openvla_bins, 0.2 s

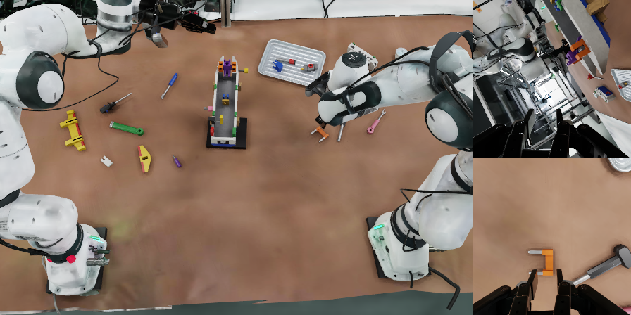R 329 -128 1329, -1 42 91, 76 -58 28, 31. L -78 -407 1141, 96 27 5, -3 -10 99, 35. Camera 1221, 0 -43 -90

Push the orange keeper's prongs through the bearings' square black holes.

128 129 130 128 128 128 94 128 128 128 128 128 128 102
